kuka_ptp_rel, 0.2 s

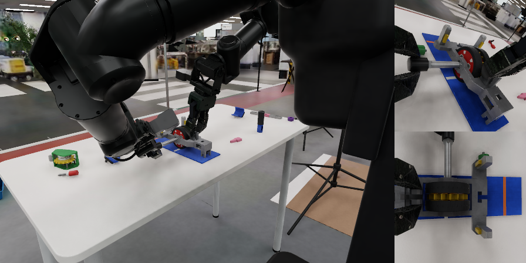R joints -91 -20 117 -109 -151 -10 -66, 397 11 71, 28 0 -96, 1 -100 1, 25. L joints -41 64 -80 -95 -5 -14 0, 451 146 48, 52 -70 -48, -69 -1 -73, 24. Camera -232 644 403, 65 -68 -34, -72 -70 0

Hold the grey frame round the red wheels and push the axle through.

R: GRIP(0.0)
L: PTP_REL {A1 -0.01, A2 -0.27, A3 -0.03, A4 -0.47, A5 -0.04, A6 0.76, A7 -0.05}
L: GRIP(0.0)
